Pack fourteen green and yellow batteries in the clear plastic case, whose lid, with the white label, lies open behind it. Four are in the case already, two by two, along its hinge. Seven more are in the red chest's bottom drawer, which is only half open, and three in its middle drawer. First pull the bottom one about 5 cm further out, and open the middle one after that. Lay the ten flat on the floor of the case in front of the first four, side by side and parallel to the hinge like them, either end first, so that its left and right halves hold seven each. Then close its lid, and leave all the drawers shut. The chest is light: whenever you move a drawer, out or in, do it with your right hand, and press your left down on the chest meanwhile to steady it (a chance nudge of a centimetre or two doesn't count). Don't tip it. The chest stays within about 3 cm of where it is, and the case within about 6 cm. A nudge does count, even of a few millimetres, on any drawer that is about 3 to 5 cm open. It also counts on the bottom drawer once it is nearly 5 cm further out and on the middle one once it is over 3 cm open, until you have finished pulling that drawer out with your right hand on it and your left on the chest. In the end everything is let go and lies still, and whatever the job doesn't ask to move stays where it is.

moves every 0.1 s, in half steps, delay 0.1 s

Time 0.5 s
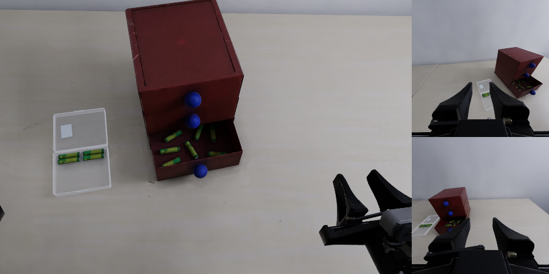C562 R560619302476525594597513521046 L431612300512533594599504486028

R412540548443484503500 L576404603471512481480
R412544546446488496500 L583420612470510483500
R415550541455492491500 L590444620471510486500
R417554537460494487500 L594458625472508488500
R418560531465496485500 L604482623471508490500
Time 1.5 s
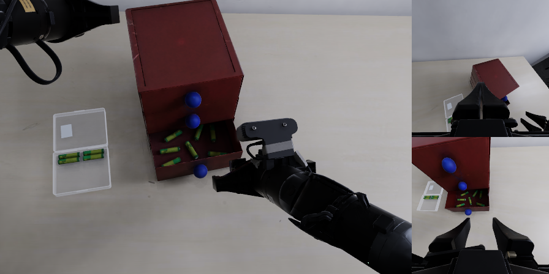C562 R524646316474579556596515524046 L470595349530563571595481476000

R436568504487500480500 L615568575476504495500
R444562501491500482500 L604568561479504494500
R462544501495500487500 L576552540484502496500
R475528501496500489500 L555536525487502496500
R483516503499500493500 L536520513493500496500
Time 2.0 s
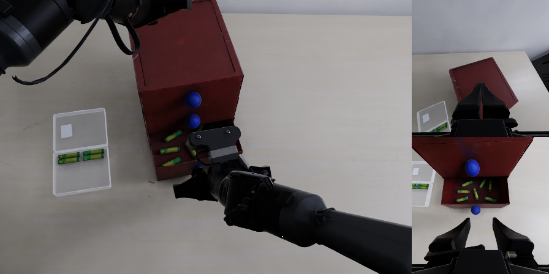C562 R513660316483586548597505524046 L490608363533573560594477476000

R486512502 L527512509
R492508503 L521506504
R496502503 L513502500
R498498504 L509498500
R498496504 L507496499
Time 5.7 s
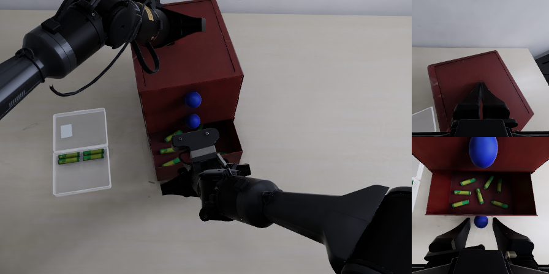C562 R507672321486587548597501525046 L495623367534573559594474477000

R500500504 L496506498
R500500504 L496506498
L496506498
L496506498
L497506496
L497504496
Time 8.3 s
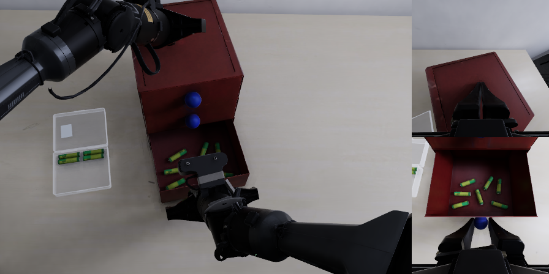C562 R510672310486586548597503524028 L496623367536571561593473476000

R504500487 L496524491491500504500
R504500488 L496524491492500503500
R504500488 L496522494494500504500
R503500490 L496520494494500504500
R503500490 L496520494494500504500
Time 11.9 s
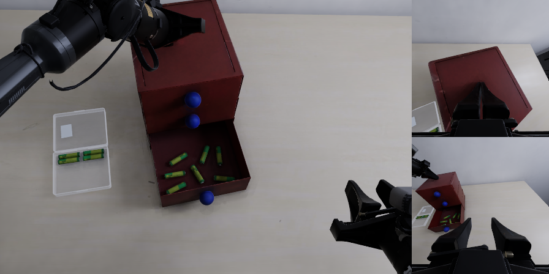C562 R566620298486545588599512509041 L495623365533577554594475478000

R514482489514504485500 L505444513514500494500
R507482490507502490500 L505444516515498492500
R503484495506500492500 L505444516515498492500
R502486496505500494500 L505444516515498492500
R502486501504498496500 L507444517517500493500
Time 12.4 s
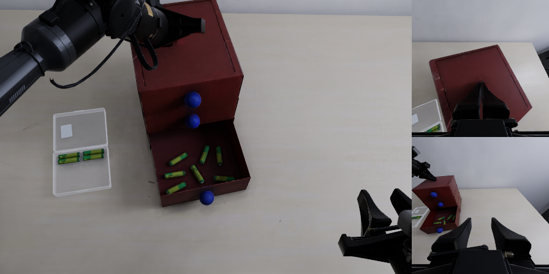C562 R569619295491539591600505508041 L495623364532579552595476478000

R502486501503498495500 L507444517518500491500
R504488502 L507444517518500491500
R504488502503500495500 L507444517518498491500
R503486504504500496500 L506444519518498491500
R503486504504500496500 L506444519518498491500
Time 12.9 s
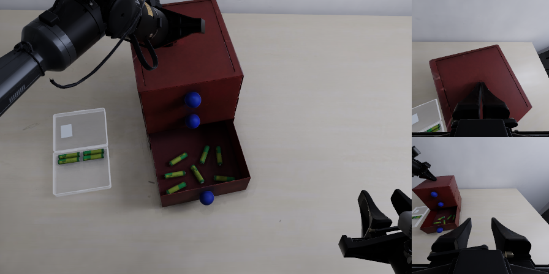C562 R569619294491539591600505508041 L495623364532579552595476478000

R503488504503500495500 L506444519518498491500
R503486504503500495500 L507444517518500491500
R503486504504500496500 L507444517518500491500
R503488504504500496500 L507444517518498491500
R503488504503500495500 L506444519518498491500
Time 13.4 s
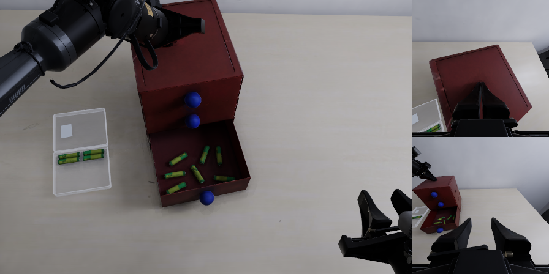C562 R569619294491539591600505508041 L495623364532579552595476478000

R500500500500500500500 L500500500500500500500
hold
L499494502
L501494503
L501494503
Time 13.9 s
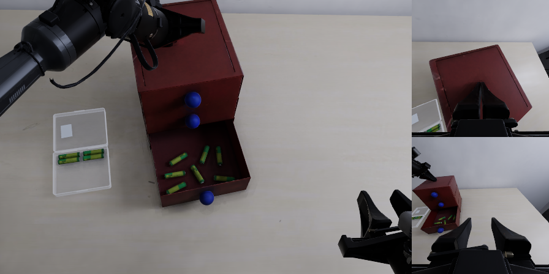C562 R569619294491540591600506507041 L495623364532579552595476478000

L501494503
L501494503
L501494503
L501494503
L501494503
L511480487504508504521
L520466470504518511521
L538470423508542529514
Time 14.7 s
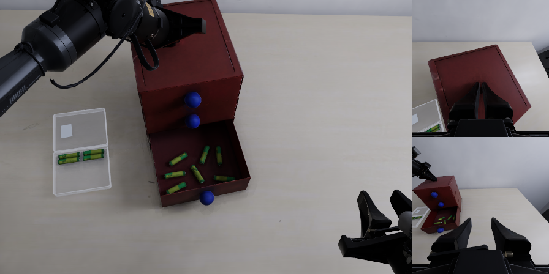C562 R569619294491540591600506508041 L496623363533579552594477476013

L552478383511562541500
L561484354516582548500
L560486347517590551500
L546496367520594550500
L535504385520596550500
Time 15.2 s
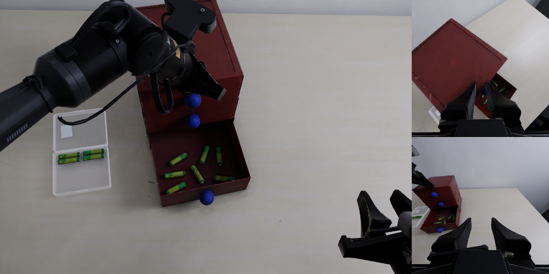C562 R569619294491540591600505508041 L503624337529587540574506433021

L522516415519600547500
L520502445522602540500
L520498474524604532500
L519506489523604529500
L520520501520606528500
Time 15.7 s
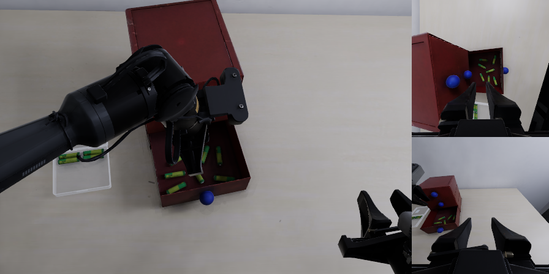C562 R569619294491539591600505508041 L502636319517595524504524403021

L520526505516606526500
L521530508511608523500
L521530512508608520500
L522534515505596513500
L522540518502584510500
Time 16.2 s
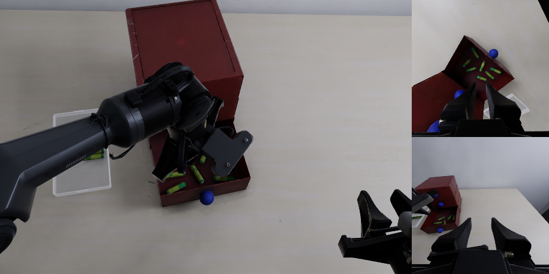C562 R569619294491539591600505508041 L499650318508599512430514430021

L522522522503552504500
L523502525504528497500
L525486526508510493500
L525482526511504487500
L524476528512500486500
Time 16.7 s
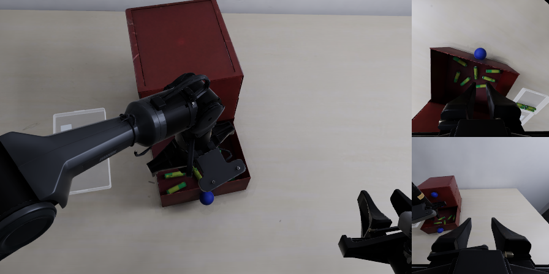C562 R569619294491539591600505508041 L499660318500600503411501454021

L526472529512500486500
L524468528512498486500
L526468529512498484500
L528464529514498485500
L528464529514498485500
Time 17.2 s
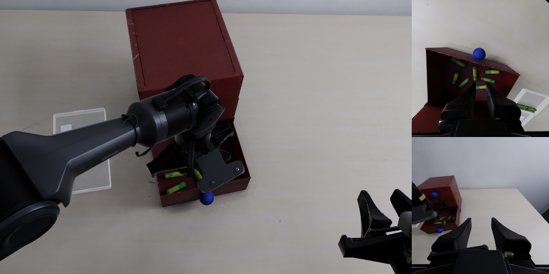C562 R569619294491539591600505508041 L498661318499600502411500454021

L526464529514498485500
L528464529514500485500
L529464528514500485500
L528464529514500485500
L528464529514498485500
L528464529514498485500
L528464529514498485500
L500500500500500500500
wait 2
L506490505
L509484509505500494500
L509484509505500494500
L510486507504500496500
L509486509504500496500
L509486509504500496500
L510486507504500496500
L516490512505500494500
L525494517506500492500
L534498521506500487500
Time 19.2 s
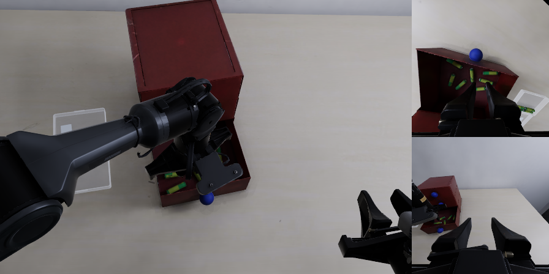C562 R569619294491539591600505508041 L497663317497600500411498454021

L538502523507500486500
L536502522506500487500
L533500523505500489500
L525496517505500494500
L518494513505500494500
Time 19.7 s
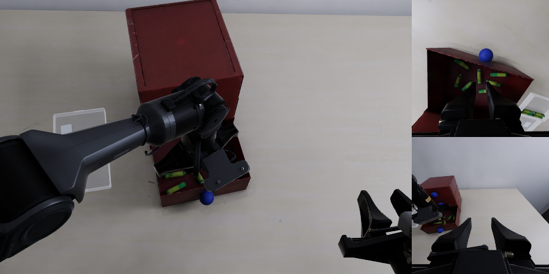C562 R569619294491539591600505508041 L501665319501600501411502454021

L513492509504500496500
L513490509504500496500
L513490509504500496500
L511490510504500496500
L511490510504500496500
L510490507503500495500
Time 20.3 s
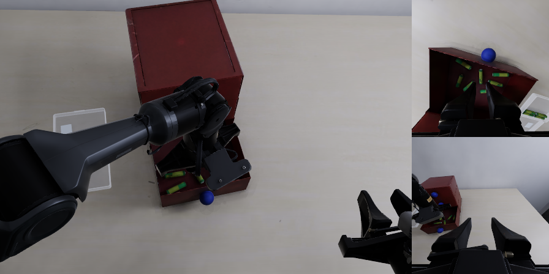C562 R569619294491539591600505508041 L502665320502600501411502454021

L512490508503500495500
L512490508504500496500
L510490507504500496500
L510490507504500496500
L510490507504500496500
L510490507504500496500
L510490507
L510490507504500496500
L511506505507500499500
L513524502513500502500
L510536503513500504500
L507544499514500507500
L503540504508500506500
L500532509505500503500
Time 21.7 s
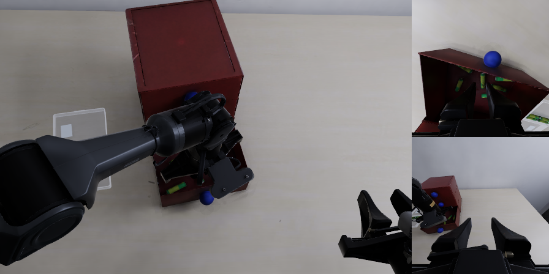C562 R569619294491539591600505508041 L504670319499600507411503454021

L499524511
L499520511
L500514509
L498508508
L496504507
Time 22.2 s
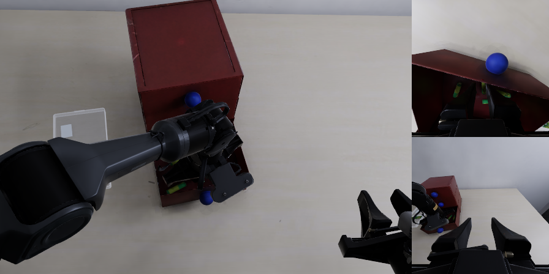C562 R569619294491539591600505508041 L504674320499600508411503454021

L496504507
L496504507
L496504507
L496504507
L497504505
L497504505
L497504505
L498504504
L498504504
L498504504
L498504504
L498504504
L498504504
L496502503
L497502501
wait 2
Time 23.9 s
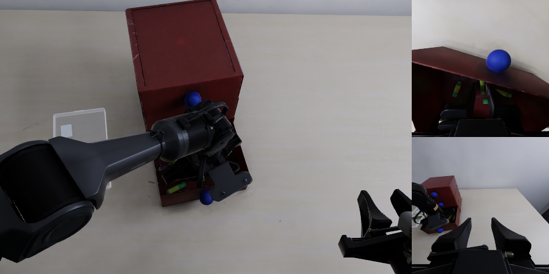C562 R569619294491539591600505508041 L504675321499600509411503454021

L502494496
L504494497
L504496497500500500479
L504498497500500500479
L504498497501500498491
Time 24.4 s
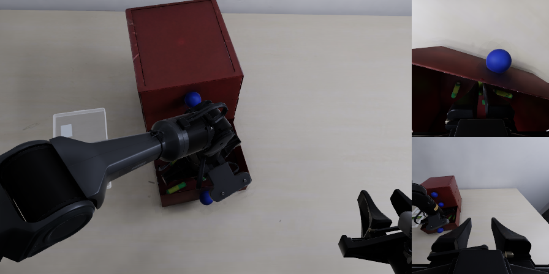C562 R569619294491539591600505508041 L503676321498600509411503454009

L504498497501500498491
L504498497500500500491
L504498497
L502476496504500497491
L502452496505500494491
L502416496511500487491
L504386497515502483491
L499370497517498479491
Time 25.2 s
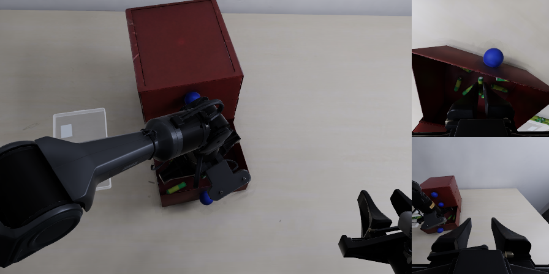C562 R569619294491539591600505508041 L503669320501599512411507454009

L494366495517496479491
L451388478512466484491
L410410462509438487491
L368450459503414490491
L349478463502400492491
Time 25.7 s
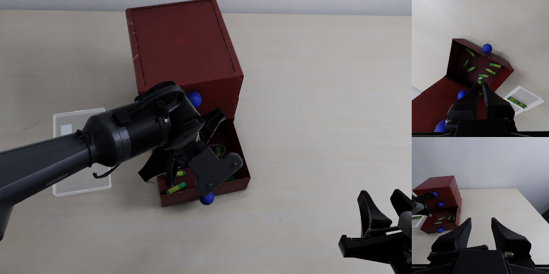C562 R569619294491539591600505508041 L494647316508597523424521438009

L341502492504402493491
L341516519506406492491
L345528542509418491491
L350534551511426492491
L359544546510436494491
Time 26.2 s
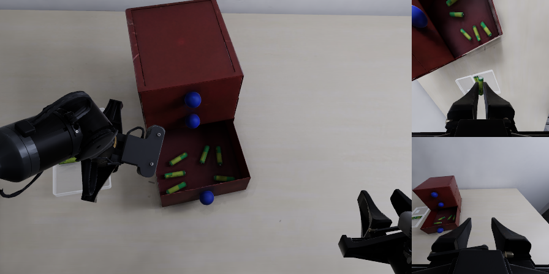C562 R569619294491539591600505508041 L461651314493597525479523405009

L367552539510442494491
L412564525507462495491
L452574516506478496491
L486562511504492497491
L498544508
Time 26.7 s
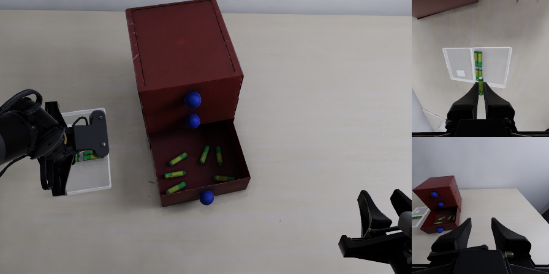C562 R569619294491539591600505508041 L441664319487596526510527404009

L503528508
L504522506
L503514504
L501508503
hold
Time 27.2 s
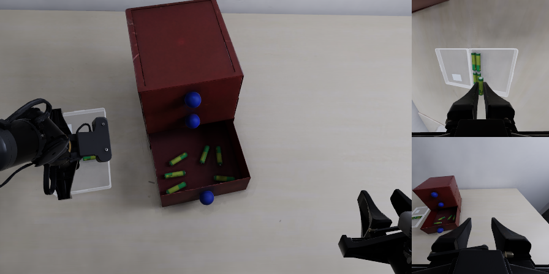C562 R569619294491539591600505508041 L441670320487596527511528405009

hold
hold
L496514504
L490524506
L493526505
L496524504
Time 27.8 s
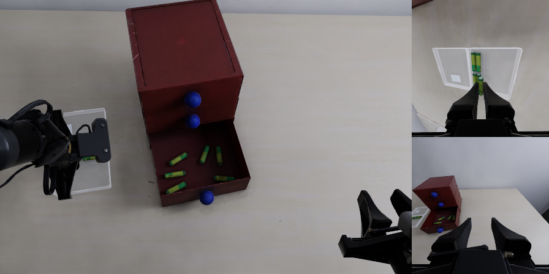C562 R569619294491539591600505508041 L440672321487596527511528405009

L500518504
L501514503
L501508503
L502504501
hold
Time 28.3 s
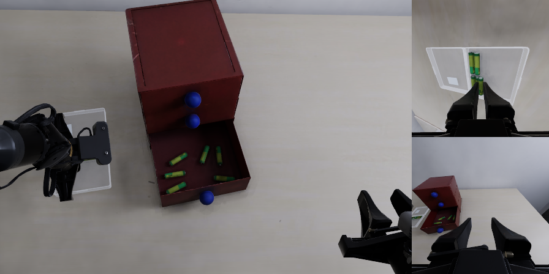C562 R569619294491539591600505508041 L439676321487596527511528405009

hold
hold
L497500496
L494500495
L492500494
L490500493
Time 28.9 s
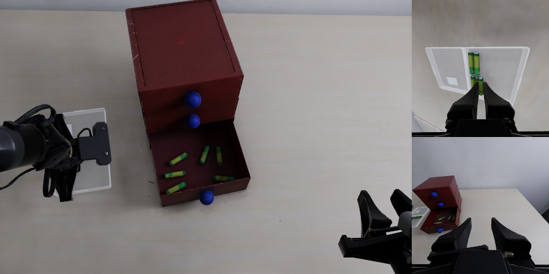C562 R569619294491539591600505508041 L439676321488596527511528405009

L490500493
L490500493
L490500493
L491500491
L493500492
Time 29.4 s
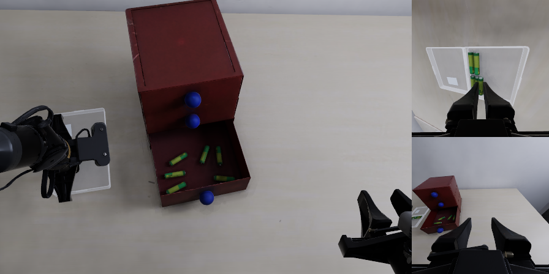C562 R569619294491539591600505508041 L439676321488595528511529405009

L496500496
hold
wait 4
L502498501500500500514
L500498500500500500507
L502498501
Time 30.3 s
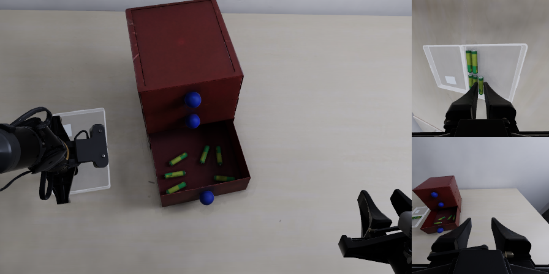C562 R569619294491539591600505508041 L438676320488596527511528405015

L501498503
hold
L502498501
L504496502
L503498504
L502498505
L504496506
L503496508
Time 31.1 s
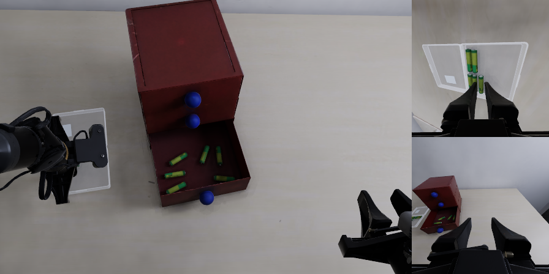C562 R569619294491539591600505508041 L438676320488596527511528405016

L503496508
L503496508
L504474506
L504452506
L513418506503502499500
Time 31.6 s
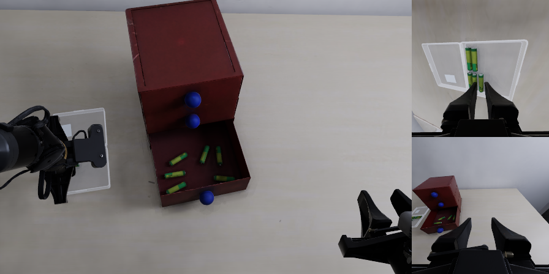C562 R569619294491539591600505508041 L437675320487596526511527404016

L521394508504506497500
L563398500501524498500
L604412493498540499500
L638430479498554499500
L651440470498560499500
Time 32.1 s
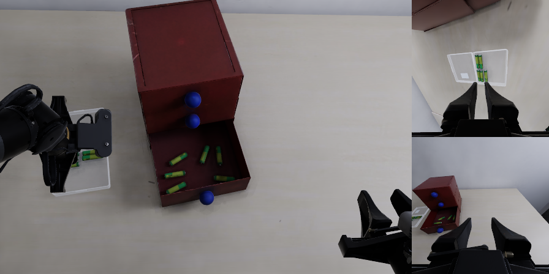C562 R569619294491539591600505508041 L445658320489596527497527404016

L656446461496566498500
L656450457496568498500
L659460463496572500500
L660472470495576502500
L662486489495580502500
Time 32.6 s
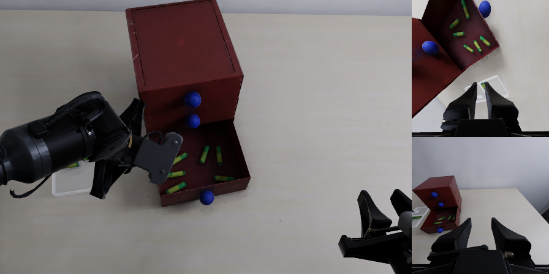C562 R569619294491539591600505508041 L475648314502596528453525415016

L663494505495582502500
L660512519497584501500
L658522527500586500500
L630550531499574502500
L604572529498562504500
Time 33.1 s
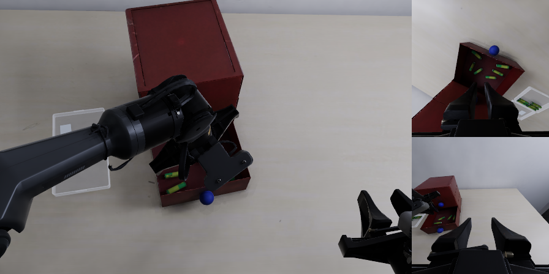C562 R569619294491539591600505508041 L505650321514597521414523454016

L564580525496540504500
L537580520495524506500
L523554512496514504500
L517532511496508503500
L513518509
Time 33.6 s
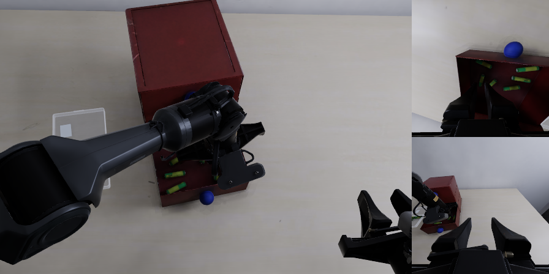C562 R569619294491539591600505508041 L514665327512598515404516476016

L513514506
L512510504
L513504502
L513498500
L513496500
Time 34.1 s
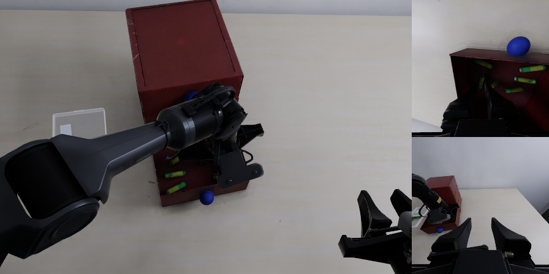C562 R569619294491539591600505508041 L514668328511598514404514476016

L513496500
L514496498
L510496498
L507498499
L505500498
